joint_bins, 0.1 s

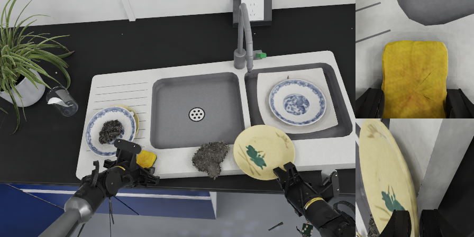R joints 30 82 -16 2 -27 91, 278 -138 69, 73 40 -55, -48 -28 -83, 5. L joints -5 80 -33 -17 18 27, 296 248 62, 50 -14 -85, -30 -95 -2, 45. Camera 19 -8 855, 48 17 -86, 7 -98 -16

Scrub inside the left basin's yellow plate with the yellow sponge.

128 126 127 129 129 127 0 128 127 127 128 130 128 106
